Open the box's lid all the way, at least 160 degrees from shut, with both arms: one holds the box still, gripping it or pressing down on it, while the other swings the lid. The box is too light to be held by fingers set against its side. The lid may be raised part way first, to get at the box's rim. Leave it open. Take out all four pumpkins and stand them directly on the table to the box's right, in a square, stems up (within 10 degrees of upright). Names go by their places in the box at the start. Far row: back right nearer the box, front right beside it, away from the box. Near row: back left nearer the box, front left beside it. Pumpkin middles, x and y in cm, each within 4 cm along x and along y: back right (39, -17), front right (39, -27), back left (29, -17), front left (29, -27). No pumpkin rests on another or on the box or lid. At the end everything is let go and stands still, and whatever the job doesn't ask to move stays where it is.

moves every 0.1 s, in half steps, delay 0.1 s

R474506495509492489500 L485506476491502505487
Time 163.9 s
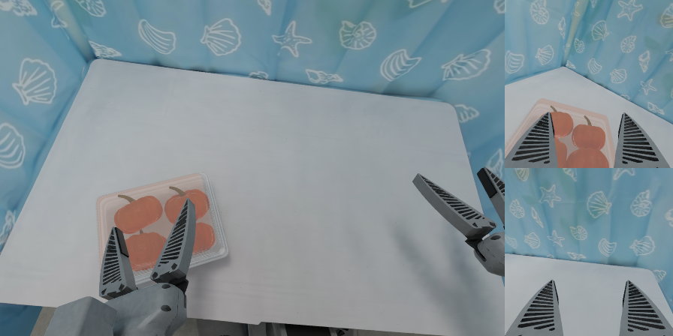C565 R595595292487535593599503513119e595554129 L468601275488539591591467526119e504553117

R447512489517484480500 L471512454483504508487
R434518482519478476491 L473512444481504510480e458454469
R434518482519478474492 L473512444481504510488e450448468
R431518484519480474492 L471516442478506511481
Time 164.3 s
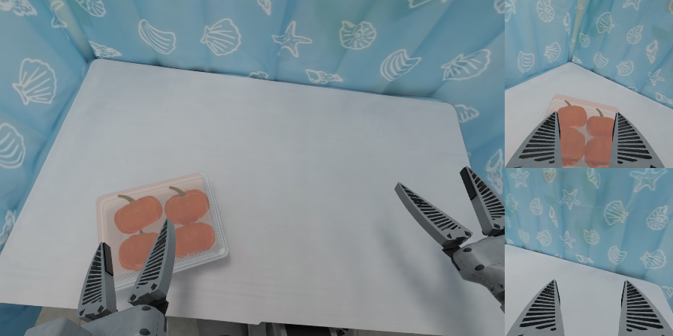C565 R586597291481527595596487523112e600551127 L462603267486547587593475528095e500548113

R431516486521480474500 L471516442479506509487
R431512487521478476493 L473514444479506507481e462448479
R431510487521478476500 L473516444479504509488e454440478
R433510488521478476494 L473518444478506511481
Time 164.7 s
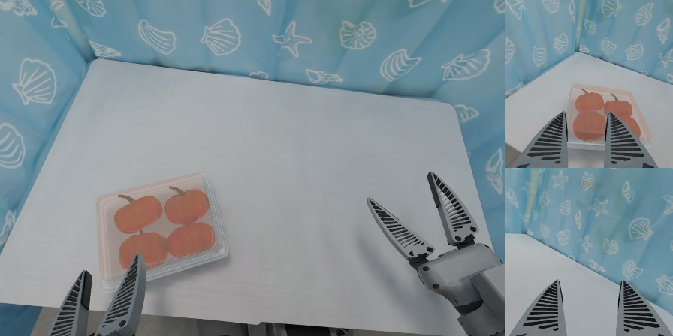C565 R572600287472518594588465533102e606553128 L454606255485559580595486528068e494538109

R433510488521480476500 L473516442479506509487
R431510487523480475493 L471516442479506509480e463428487
R431510487523478475495 L471518440479506509487
R433512488521478476493 L487514462487504506494
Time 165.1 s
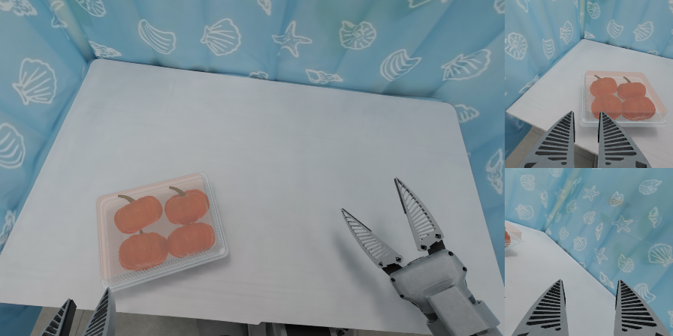C565 R559603284461510591574445538092e611559132 L447608244483568571597498526041e486527106

R433510488521480476500 L502508486
R433510488521480476494 Le484480500
R433510490521478476500 Le482480500
R433510490521478476493
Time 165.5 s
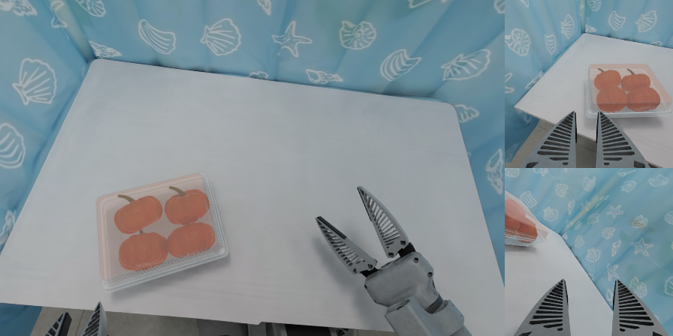C565 R546607281449506586557427539083e614565137 L446610241482570569597501524037e485522105

R433510488523480475495
R433510488523480475494
R433510488521480476500
R435510490521480476493
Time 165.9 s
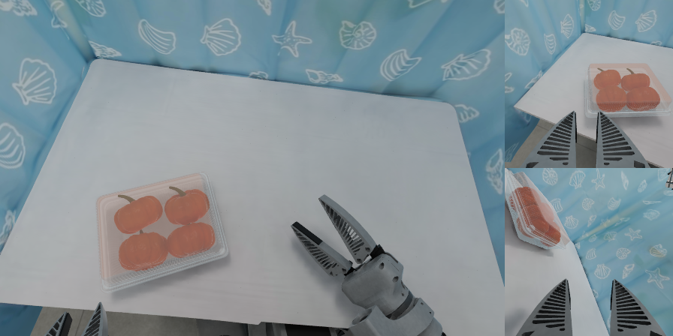C565 R532610278438504578537413533074e616571142 L446610240482571569597501524037e484521105

R437512490521480474495 Le488488501
R437514490521480474494 Le488488501
R437514490521480474500
R442514493519482476493
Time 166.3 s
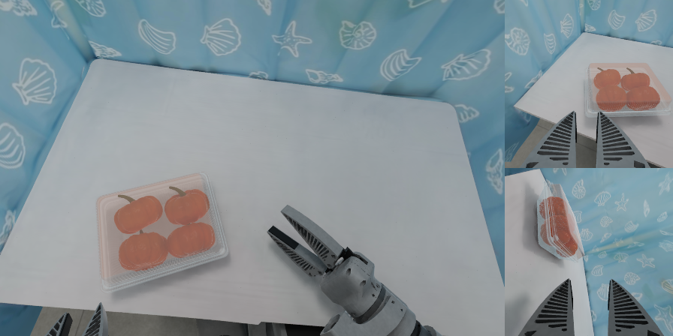C565 R519612275427505569516404524065e617576148 L446610240482571569597501524037e483519105

R452510494516484482495
R462508495514488486500
R476506497509492491500
R480504498507494493496
